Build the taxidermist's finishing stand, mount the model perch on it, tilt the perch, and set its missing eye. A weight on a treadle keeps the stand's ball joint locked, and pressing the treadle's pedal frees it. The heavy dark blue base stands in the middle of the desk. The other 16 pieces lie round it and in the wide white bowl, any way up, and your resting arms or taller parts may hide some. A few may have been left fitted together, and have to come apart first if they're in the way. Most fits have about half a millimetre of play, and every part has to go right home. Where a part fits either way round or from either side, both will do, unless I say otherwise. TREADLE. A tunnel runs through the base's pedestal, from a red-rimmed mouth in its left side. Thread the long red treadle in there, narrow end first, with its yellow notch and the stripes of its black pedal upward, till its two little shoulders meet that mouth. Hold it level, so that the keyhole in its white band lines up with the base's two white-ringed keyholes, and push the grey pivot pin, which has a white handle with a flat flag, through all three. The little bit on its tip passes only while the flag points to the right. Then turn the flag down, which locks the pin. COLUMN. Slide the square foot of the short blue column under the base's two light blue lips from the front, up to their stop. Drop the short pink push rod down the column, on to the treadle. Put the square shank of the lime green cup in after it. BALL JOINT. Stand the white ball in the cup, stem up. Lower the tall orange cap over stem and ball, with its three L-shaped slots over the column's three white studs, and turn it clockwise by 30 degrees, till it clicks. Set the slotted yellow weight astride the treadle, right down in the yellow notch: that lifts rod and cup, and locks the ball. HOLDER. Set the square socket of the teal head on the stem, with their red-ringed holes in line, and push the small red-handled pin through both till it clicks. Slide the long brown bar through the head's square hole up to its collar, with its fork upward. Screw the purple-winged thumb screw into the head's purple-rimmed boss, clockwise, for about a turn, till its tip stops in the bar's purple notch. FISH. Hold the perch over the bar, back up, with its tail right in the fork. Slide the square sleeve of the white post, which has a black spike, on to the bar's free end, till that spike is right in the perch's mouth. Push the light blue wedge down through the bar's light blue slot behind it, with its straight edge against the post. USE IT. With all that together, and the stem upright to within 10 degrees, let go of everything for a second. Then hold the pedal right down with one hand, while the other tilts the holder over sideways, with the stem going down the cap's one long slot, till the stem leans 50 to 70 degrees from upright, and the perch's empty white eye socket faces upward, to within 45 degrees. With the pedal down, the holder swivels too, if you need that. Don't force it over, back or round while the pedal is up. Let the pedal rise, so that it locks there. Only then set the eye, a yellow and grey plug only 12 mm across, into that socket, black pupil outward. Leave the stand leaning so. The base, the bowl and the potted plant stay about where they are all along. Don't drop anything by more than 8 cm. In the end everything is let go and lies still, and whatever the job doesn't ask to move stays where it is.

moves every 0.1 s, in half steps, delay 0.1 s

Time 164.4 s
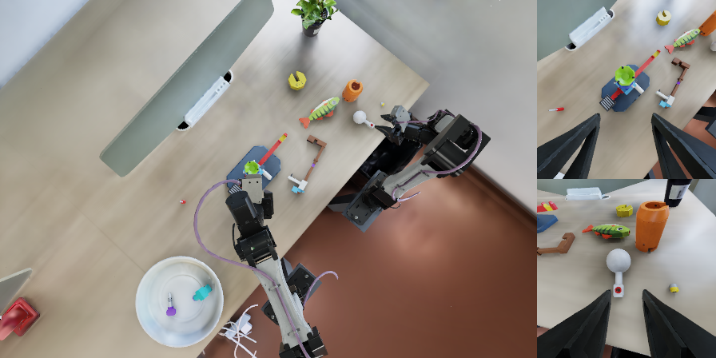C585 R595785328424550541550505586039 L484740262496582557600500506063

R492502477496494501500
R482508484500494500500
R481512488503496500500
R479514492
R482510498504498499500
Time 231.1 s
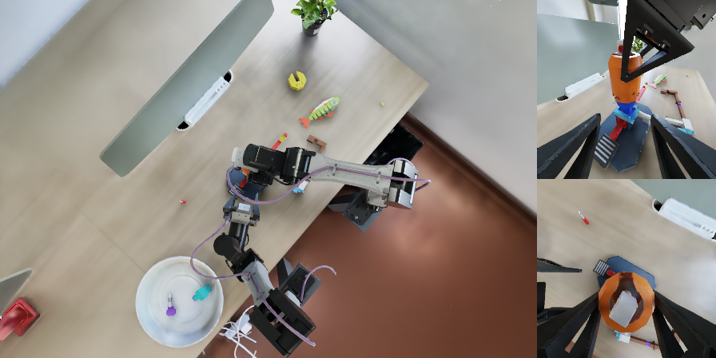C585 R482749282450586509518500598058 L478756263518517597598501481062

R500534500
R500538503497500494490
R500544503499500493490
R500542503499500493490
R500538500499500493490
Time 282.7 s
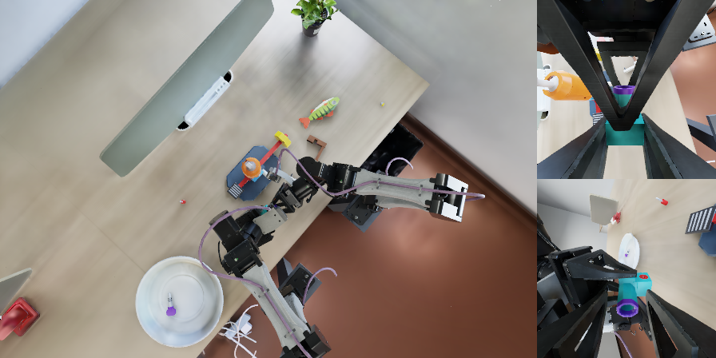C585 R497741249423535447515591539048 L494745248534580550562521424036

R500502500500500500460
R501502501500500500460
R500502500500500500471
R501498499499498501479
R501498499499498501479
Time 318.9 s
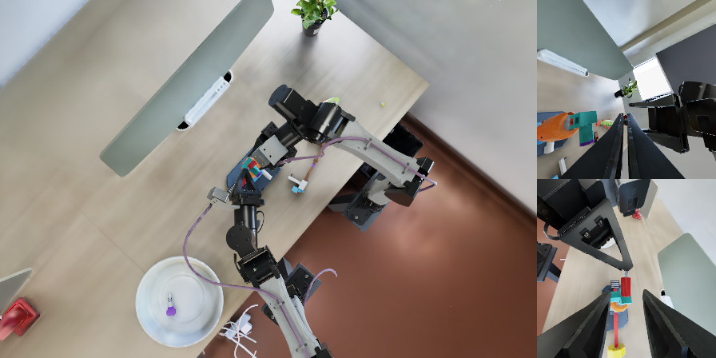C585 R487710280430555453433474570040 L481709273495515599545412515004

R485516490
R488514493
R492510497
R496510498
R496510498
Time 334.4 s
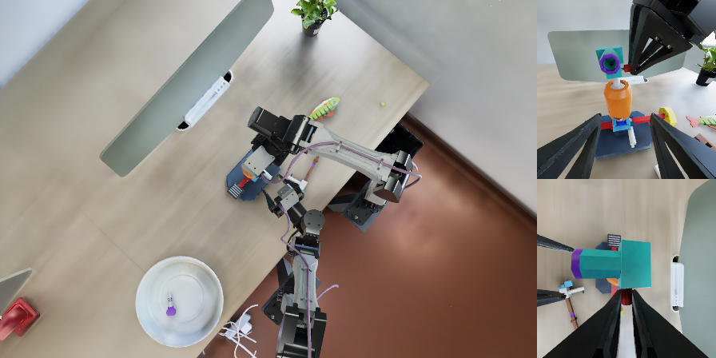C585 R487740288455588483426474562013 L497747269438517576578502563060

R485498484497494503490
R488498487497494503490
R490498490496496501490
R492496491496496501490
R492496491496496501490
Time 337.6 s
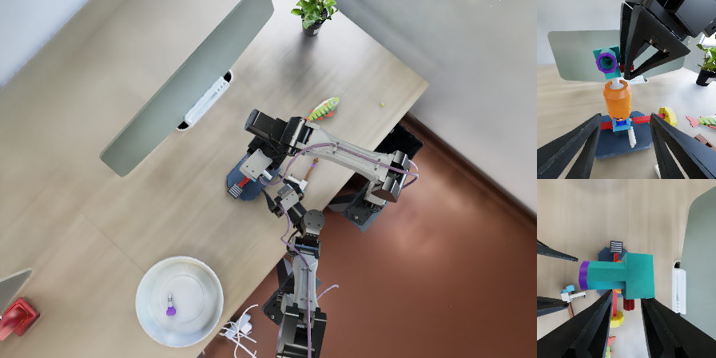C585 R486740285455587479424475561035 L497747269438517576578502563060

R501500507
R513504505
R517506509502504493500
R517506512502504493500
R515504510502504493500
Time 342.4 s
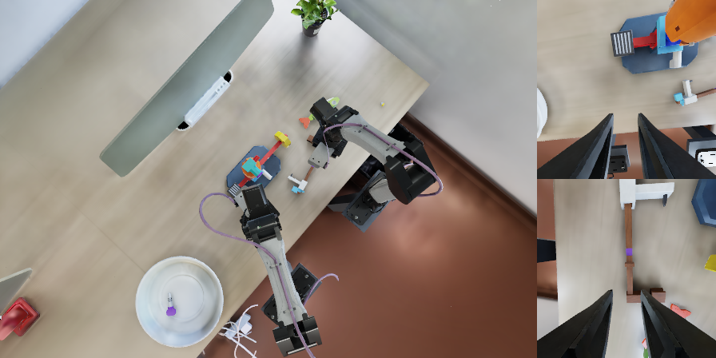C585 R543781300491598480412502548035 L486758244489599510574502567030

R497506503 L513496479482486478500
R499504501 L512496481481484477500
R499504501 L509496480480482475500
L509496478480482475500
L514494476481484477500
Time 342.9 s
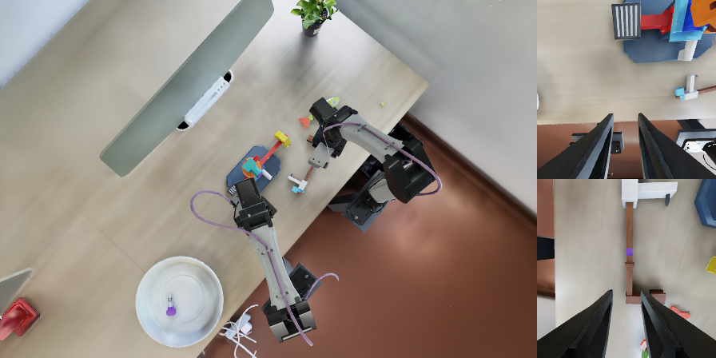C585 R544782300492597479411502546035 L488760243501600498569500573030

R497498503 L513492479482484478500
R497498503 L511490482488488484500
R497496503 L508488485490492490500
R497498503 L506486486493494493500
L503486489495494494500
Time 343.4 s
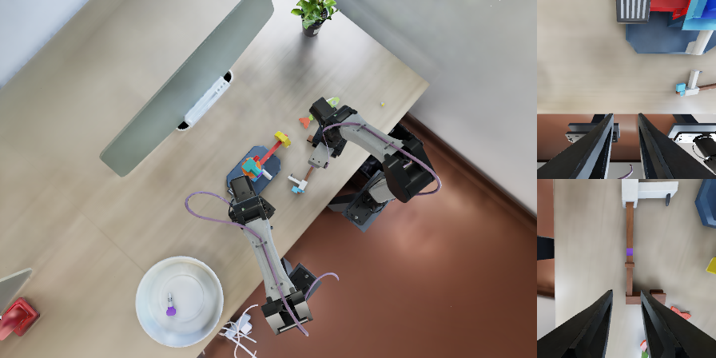C585 R543782300492597479411502546035 L489761241508599493565500576030

L502486490496494496500
L502488490496496496500
L500490492496496496500
L502494493
L502498496
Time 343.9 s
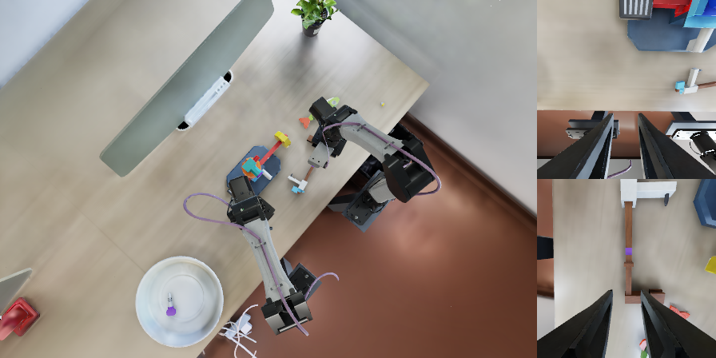C585 R543782300491597479411502546035 L489759240510599492564499577030

hold
hold
hold
hold
R496516496
R492530494501500501500
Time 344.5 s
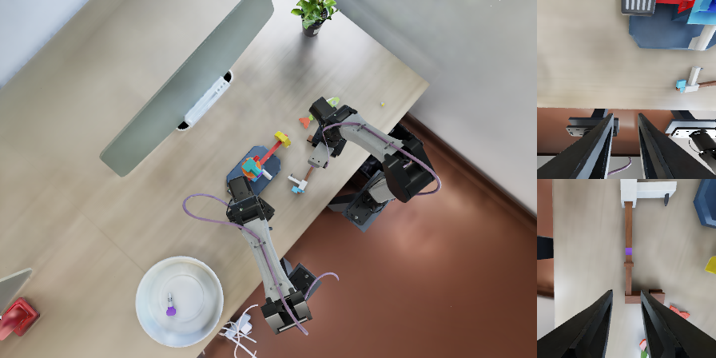C585 R543782301491598480411502546035 L490759240511599491564500577030

R490540490
R496536487
R495532486
R495528486
R496528484
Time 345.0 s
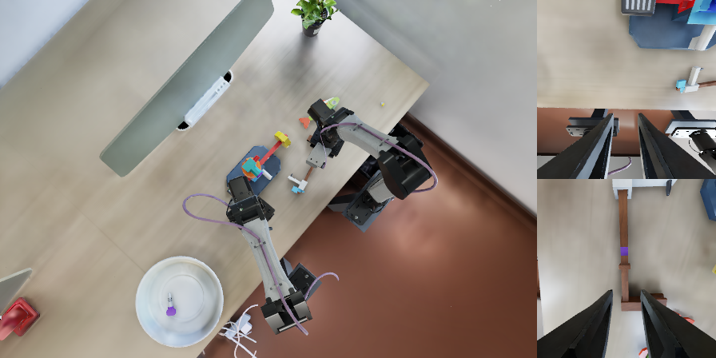C585 R542787301490598481412500547035 L490759240511599491564500577030

R501528483
R499526484
R501526483
R499524482
R501520483
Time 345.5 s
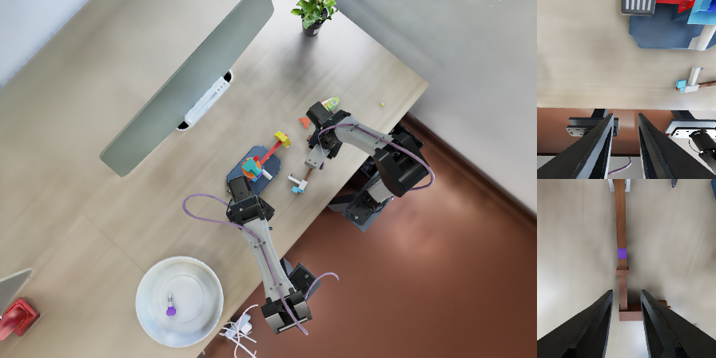C585 R541791301490598481412500547035 L490759240511599491563500577030

R501514483
R502510485
R503508483
R505508482
R505508482
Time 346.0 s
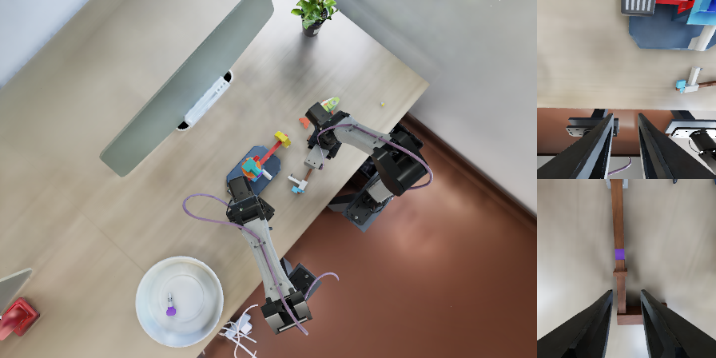C585 R541792301490598482412499547035 L490759240511599491563500577030

R503506483
R502504490
R500502494
hold
hold
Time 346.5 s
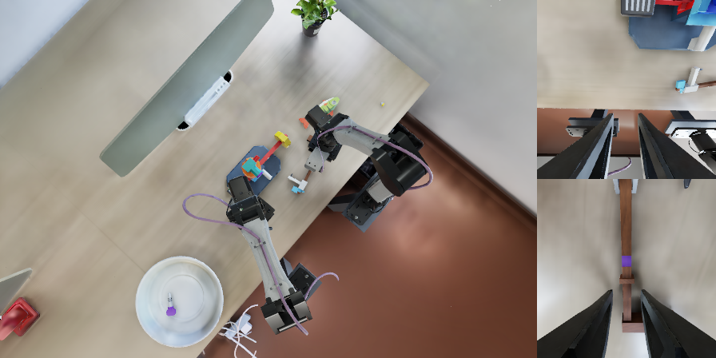C585 R542793299491598480411501546035 L490759240511599491563500577030

hold
R500498500500498503464
R500498500500498503464
R500498500501498501485
R500498500500500500491
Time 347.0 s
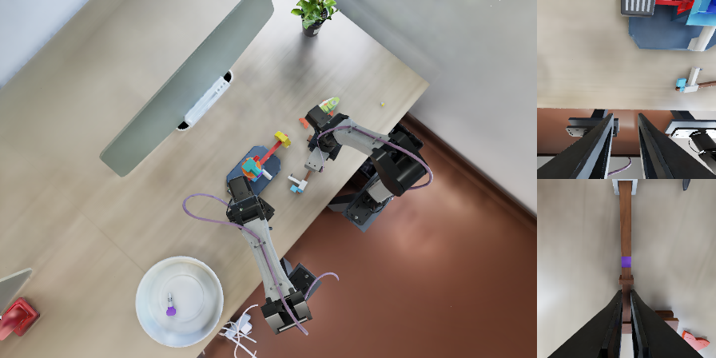C585 R541793299491598480411501546009 L490759240511599491563500577030

R500498500500500500491
R500498500500500500491
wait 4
R509480495
R515460489
R495450472510504502491
R473450454517506503491
R462462445520508501491
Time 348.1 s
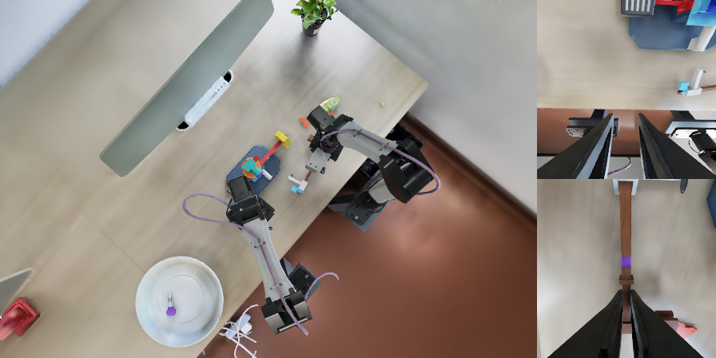C585 R539787295487598485411495545009 L490759240511599491563500577030

R456472448520514503491
R453480456521522508491
R453484467522524512491
R445480467522526518491
R439478467520528525491
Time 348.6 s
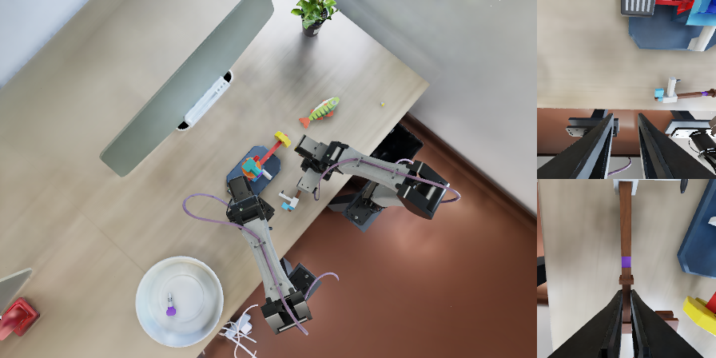C585 R532783282484598493411488545010 L490759240511599491563500577030

R451482483518524522491
R452478484513524523491
R454478486512524524491
R457478489511520523491
R459478486508518523491
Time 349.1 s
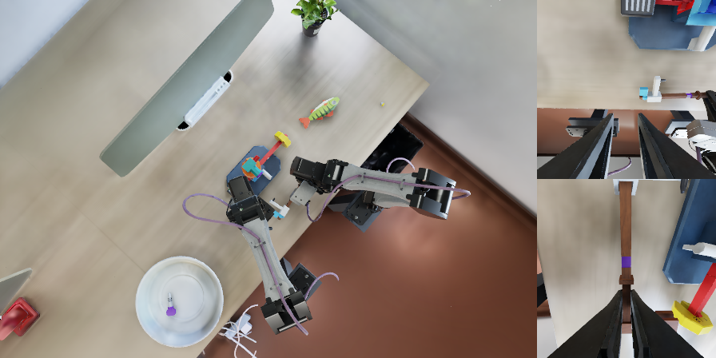C585 R526781272474597501417477550010 L490759240511599491563500577030

R462478492508518523491
R464478490506516521491
R466480496506514521491
R467480500505514520491
R467480500505512520491
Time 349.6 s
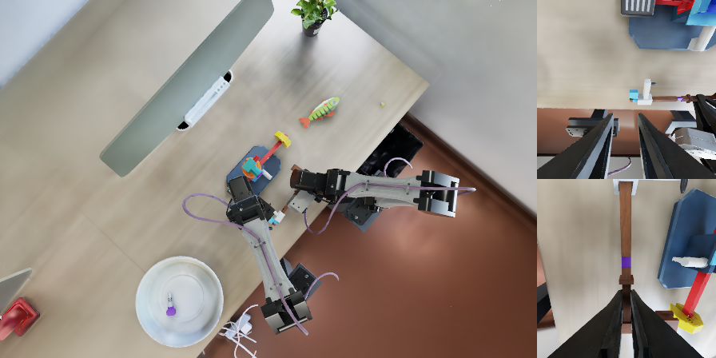C585 R524779268469595502420473554010 L490759240511599491563500577030

R468478497505510520491
R468478497505510520491
R468478497505510520491
R470480503505508517491
R470482509507508516491
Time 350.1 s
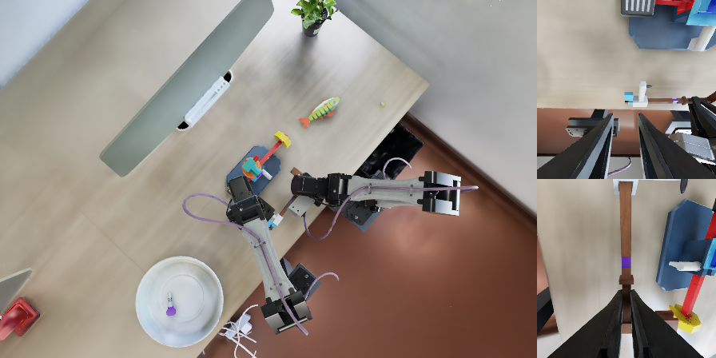C585 R522778266465594503423470556010 L490759240511599491563500577030

R473482512505508514491
R473484512505508514491
R473484512505506514491
R474484510505506514491
R478486509505504511491
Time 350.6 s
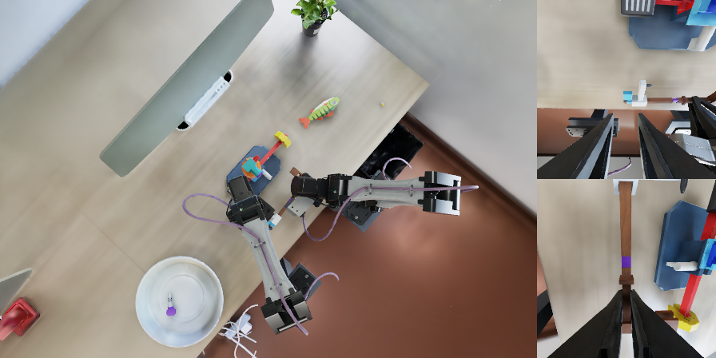C585 R521778266463593504424468557010 L490759240511599491563500577030

R484488507503504509491
R490494504
R494496503
hold
hold
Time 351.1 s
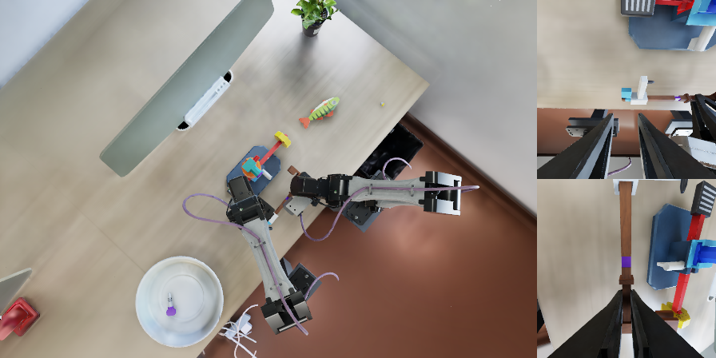C585 R519777267459591506427463558010 L490759240511599491563500577030

hold
L501520499
L501540499500504500500
L503556497
L504558499501506499500
L503550503503506500500
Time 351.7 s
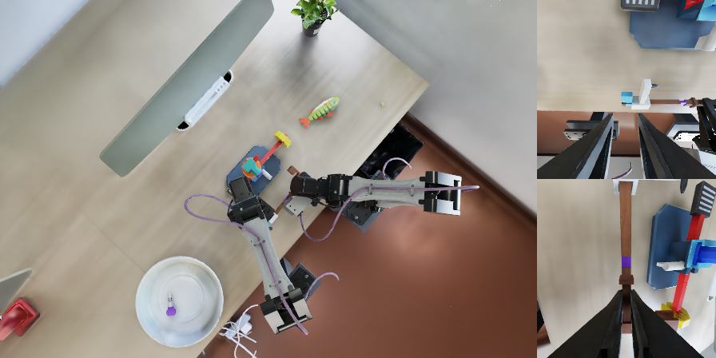C585 R519777267459591506427463558010 L490765239512599490564500577030

L503540506504504499500
L504534504
L506530500
L507522499
L507520499
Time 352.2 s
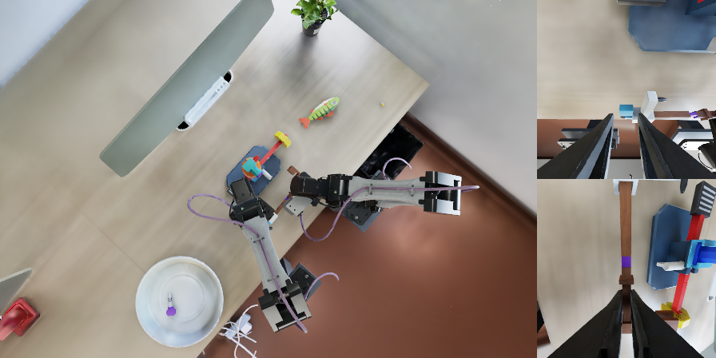C585 R519777267459591506427463558010 L490770240511599492564499577030

L509522497
L509526495
L510526493
L510520496
L509514497
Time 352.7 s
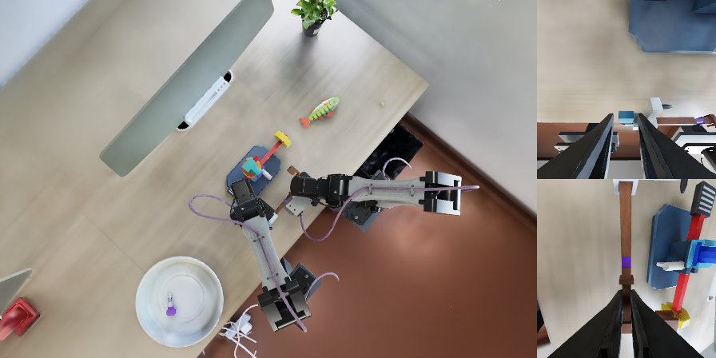C585 R519777267459591506427463558010 L490773240511599492564499577030

L509510497
L510508496
L511508495
L509508495
L504504496
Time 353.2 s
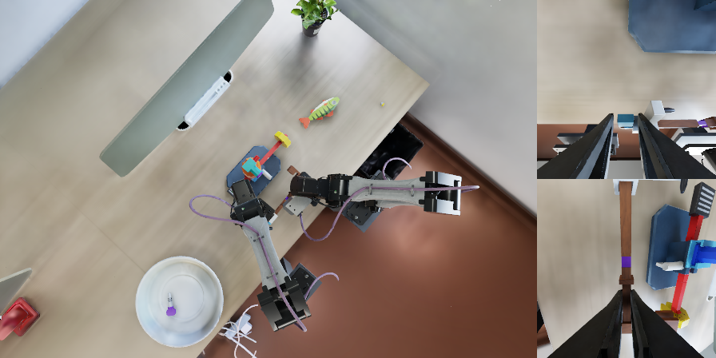C585 R519776267459591506427463558010 L490774240511599492564499577030

hold
hold
hold
L500500500500502500471
L500500500499500501471
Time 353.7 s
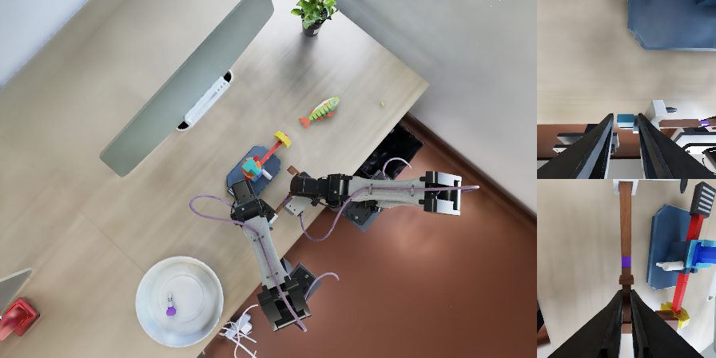C585 R519776267459591506427463558010 L490775239512599492565498576018

L500500500499500501483
L500500500499500501483
L500500500499500501483
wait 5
L494496503
L490494507
L490494507
L485492511
L481490515
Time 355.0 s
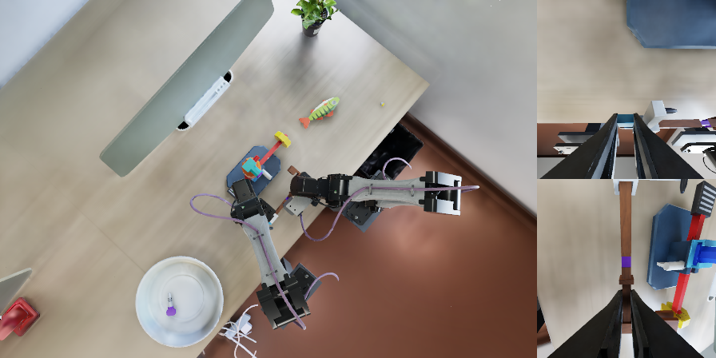C585 R519776267460591506427464558010 L491775239513599490565499576018

L481488515
L478486518506500503490
L475486518506500503490
L475486518506498503490
L474488519507498502490
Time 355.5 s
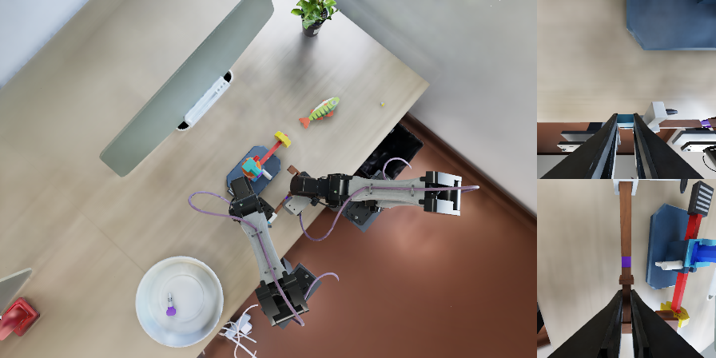C585 R518776267459591506428463559010 L490774240513598489566500575018

R504504496 L471486522508498503490
R506504497 L472488523508498503490
R506504497 L471486524508498503490
R509506497502496496491 L468486527508496503490
R509506497502496496491 L468486527510496505490
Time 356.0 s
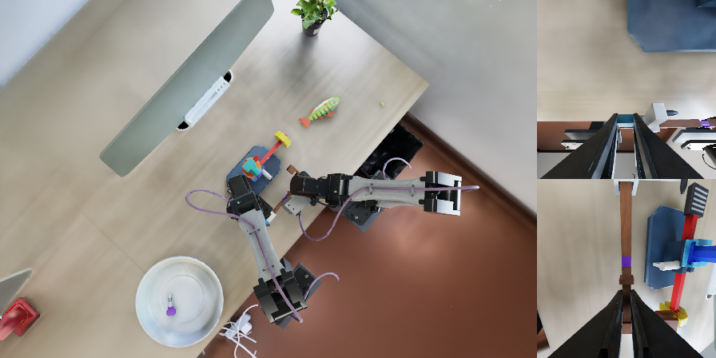C585 R518776267458590507429462559009 L489773241514598487567501574018

R510506496502496496491 L469488526511496506490
R510506496502496496491 L469488526514496506490
R511506498502496496491 L471488527514496506490
R510506496502496496491 L472488526514496506490
R509506497 L472490526514498506490
R509506497 L471490527514498506490
R510506496 L474490525514498506490
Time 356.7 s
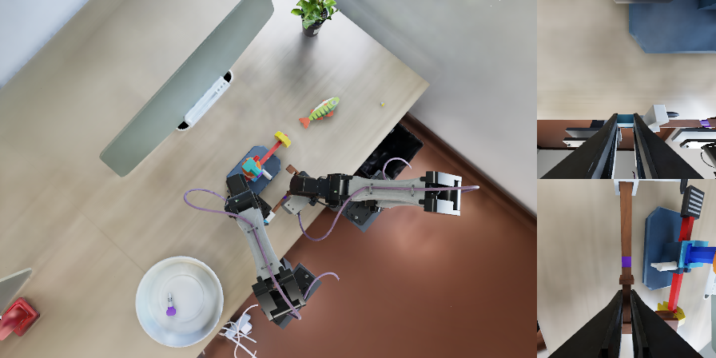C585 R517775268456589507430460559009 L488773241515598486566501575018

R513508496500496494491 L478492523511498506490
R516510493499496493491 L481496521510498505490
R516510493499496493491 L481496521510498505490
R516510493499496493491 L485496516512498510490
R516512493499496493491 L488498514514498515490
R516512493499496493491 L490498512516498518490
R516512493497496491491 L493496510516498520490
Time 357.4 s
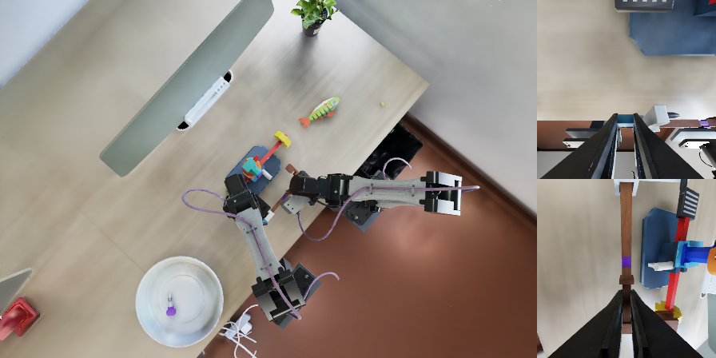C585 R516775268455589508430459558009 L487773241515598487566500575018

R514510492497498491491 L487492512518500522490
R513510493497498494491 L485490514516500523490
R513510493497498494491 L482490516515500522490
R510508496497500494491 L481488518515500522490
R488494508498510504491 L491490505507500513490
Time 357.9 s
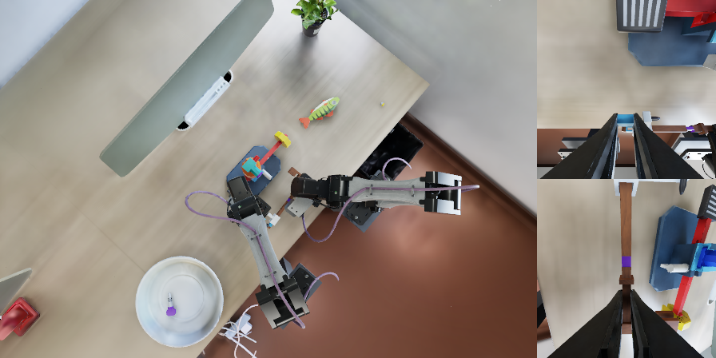C585 R521778265462593505423466554010 L485772244506600496565499576018

R473484515501514513491 L500492494501500507490
R471484516501512513491 L506494489
R473484515501512513491 L509494489
R476486512502510511491 L509494489
R481488509503508509491 L509494489
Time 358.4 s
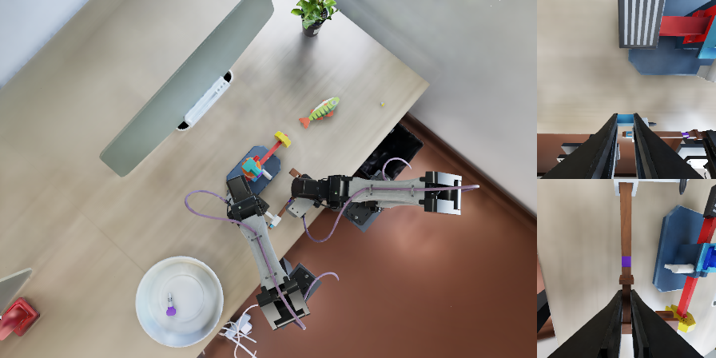C585 R520778265461592504424466556010 L483772245502600498565500576018

R487490509503504506491 L509494489
R493494507 L509494489
R498498504 L510498488
L509502489
L506504492
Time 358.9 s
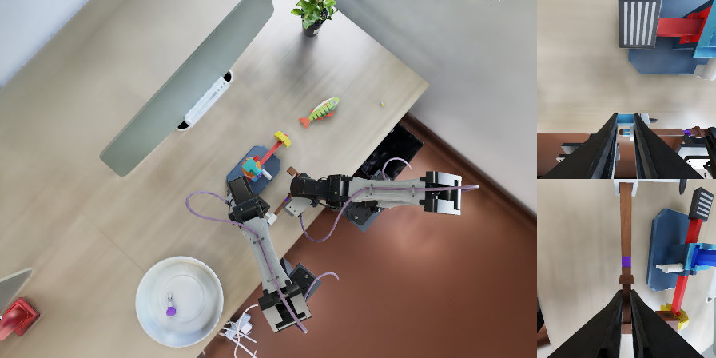C585 R518776266458591505427463557010 L484771245501600499565500576018

L503504494
L502502496
hold
hold
hold
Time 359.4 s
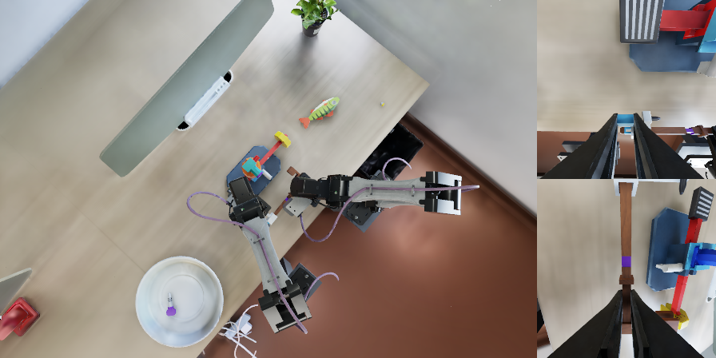C585 R518776266458591506427463557010 L484771244501600498565501576018

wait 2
L484502480
R503500500 L466502461
R500500500 L451514445495502494490
L440522441492502491490
L451524453490506490490
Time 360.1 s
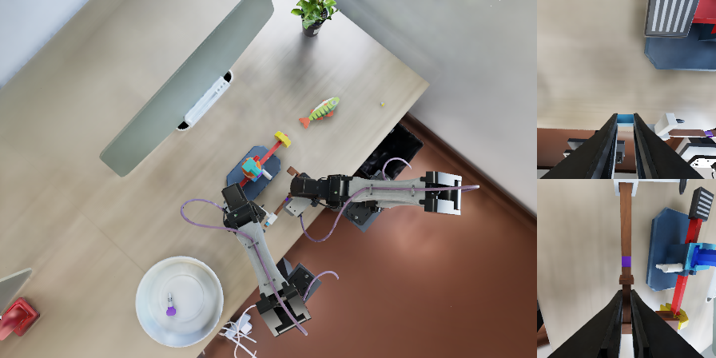C585 R518776266458591506427463557010 L480772237503600495563502577019

R500490500508502509491 L460542455485508481490
R499482499516506520491 L466558452478510474490
R499482499515506519491 L476548465484508477490
R499482496516506523491 L480540472488508478490
R496484501518508525491 L479530481494508481490
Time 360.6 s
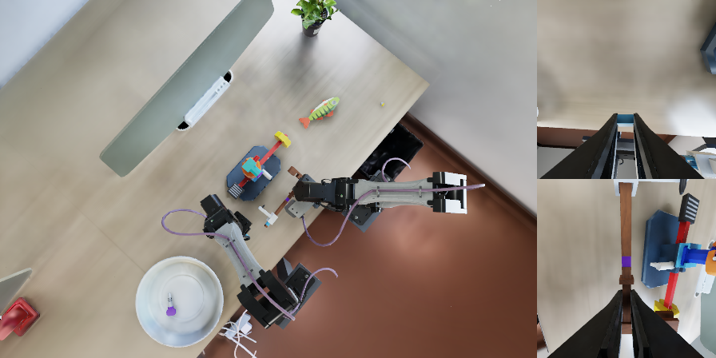C585 R519774266453587512429455555010 L472781227514598483564504577019

R497488500516508523491 L481526485495506483490
R496484501516510526491 L484530485495502483490
R493482504516510526491 L489526491498502486490
R493482504513510526491 L490524495499502487490
R493482504511508523491 L492520497500502489490
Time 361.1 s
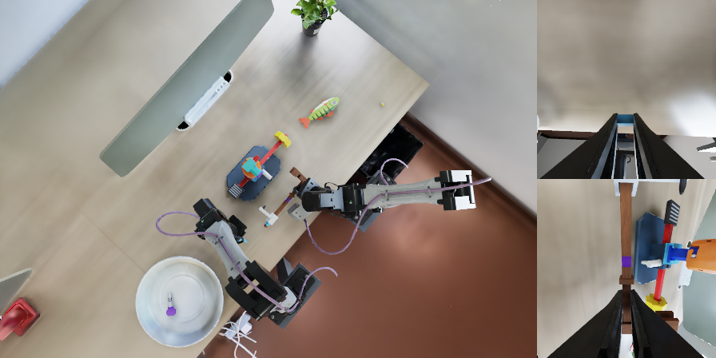C585 R519772266444580521436441550010 L470787223521595478566503575019

R491482503512510524491 L491520503502500490490
R493482501513508526491 L493520507504500493490
R494480500515508527491 L493520510506500495490
R493480504511510523491 L493518512504500496490
R491484505506508519491 L494520508504500496490
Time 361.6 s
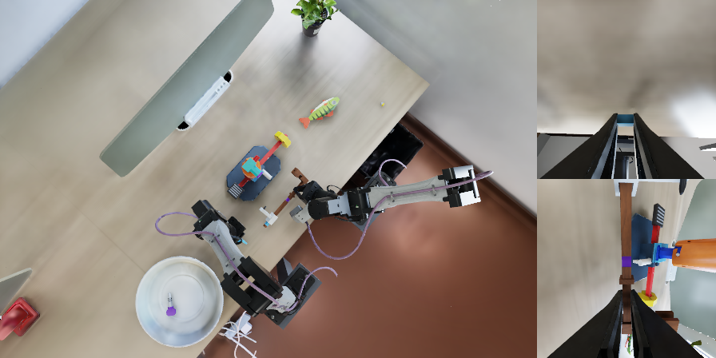C585 R519769265436571529443431545010 L469790222523594476566502575019

R491488505502508514491 L496522507504498496490
R494494503500506511491 L496518507504498496490
R497496500498504510491 L498516504503498494490
R496496498498504510491 L500514503503498494490
R497496497500502508491 L501512501503498494490
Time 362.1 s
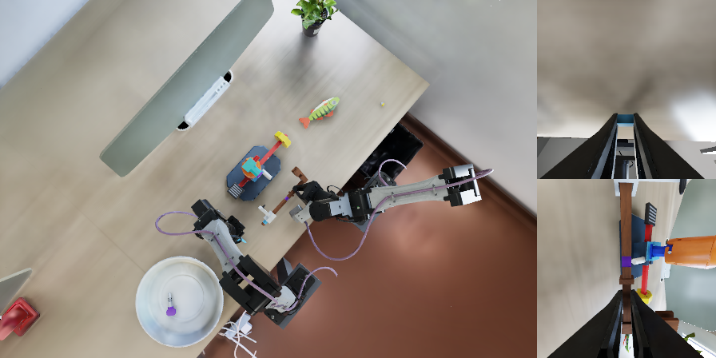C585 R518768266434567532448427545010 L468791223523595477567502575019

R496496498500502506491 L501512501503498494490
R497496500 L501512501502498493490
L503510500502500493490
L501506501
hold
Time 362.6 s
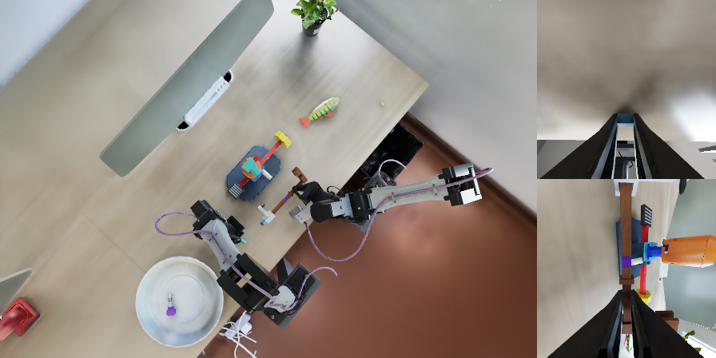C585 R518767266432566533450426545010 L469793223526594477566500575019

L498498504
hold
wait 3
L497498503
hold
hold
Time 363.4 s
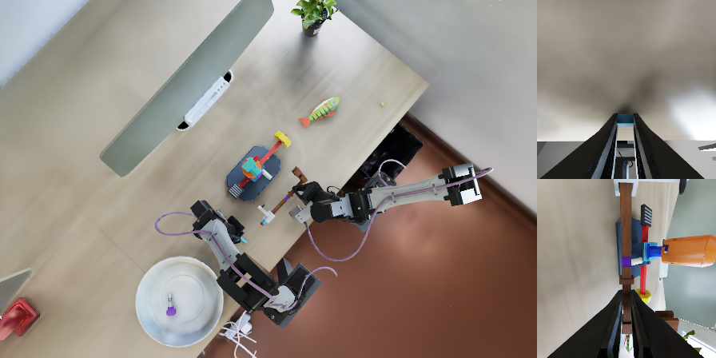C585 R518767266432566533450426545010 L469793223526594478566499575019

L499500499499498501526
L499500499499498501526
L500500500499498501521
hold
hold
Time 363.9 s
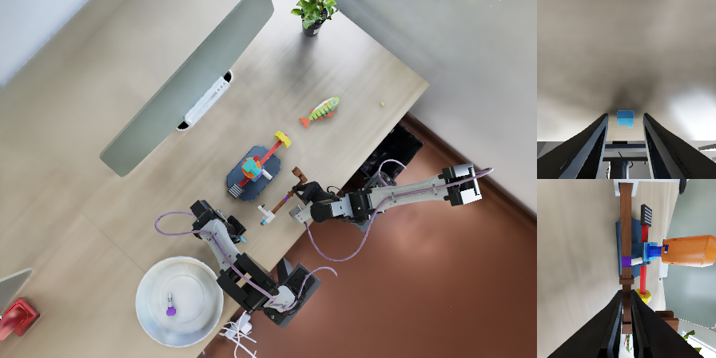C585 R518767266432566533450426545010 L468793223526594478566499575043

hold
hold
hold
hold
hold
